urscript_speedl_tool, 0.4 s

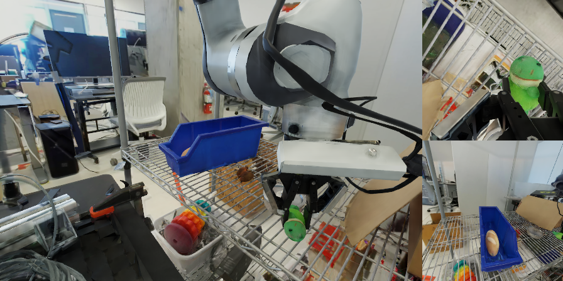R 163 270 319, 3 100 0, -99 3 13, 34. Camera 333, 1 35 94, 100 -3 0

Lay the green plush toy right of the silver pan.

speedl(in_tool([0.034, -0.083, 0.010, 0.00, 0.01, 0.39]), a=5)
rq_move(255)
